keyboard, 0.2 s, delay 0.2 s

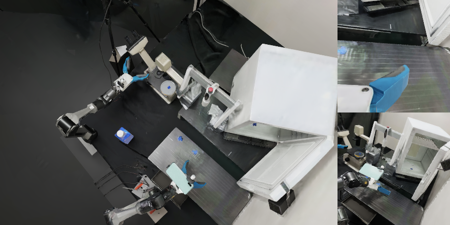R 153 1341 -51, 75 54 39, 58 -25 -77, 135. Camera 1409, 0 98 21, 100 0 0

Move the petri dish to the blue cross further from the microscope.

> a8 r4 w18 i3 q2 x1
